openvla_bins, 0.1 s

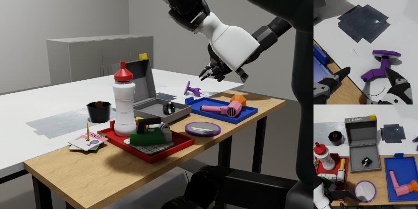R 191 -114 1273, -74 64 20, -2 -32 95, 51, tips 21 61 204, 18 130 202, 3 69 135, -20 76 137, -43 84 138. L 198 -81 776, 27 52 81, 67 50 -55, 59, tips 5 75 186, 9 154 181, 20 97 133, 42 104 129, 65 111 125. Camera 349, 0 -96 -29

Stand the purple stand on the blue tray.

128 131 133 128 131 128 155 128 128 128 128 128 128 128 128 128 128 128 128 128 128 128 128 128 128 128 128 128 180 128 128 128 128 128 128 128 128 128 128 128 128 128 128 128
